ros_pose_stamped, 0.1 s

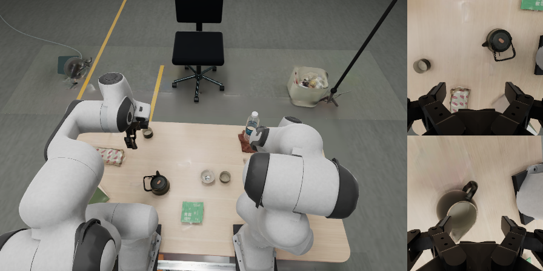R 235 -325 122, -36 13 -93, -87 32 38, 73. L 336 251 315, 0 0 -100, -100 0 0, 85. Camera -178 -17 1121, 55 -1 -84, 0 -100 1
right_pose: {position: {x: 0.2350, y: -0.3253, z: 0.1221}, orientation: {x: 0.560, y: -0.806, z: -0.157, w: 0.113}}
right_gripper: {position: 0.0728}
left_pose: {position: {x: 0.3365, y: 0.2512, z: 0.3150}, orientation: {x: -0.707, y: 0.707, z: 0.001, w: 0.000}}
left_gripper: {position: 0.0849}

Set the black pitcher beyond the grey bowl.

right_pose: {position: {x: 0.2262, y: -0.3232, z: 0.1065}, orientation: {x: 0.554, y: -0.810, z: -0.158, w: 0.112}}
right_gripper: {position: 0.0377}
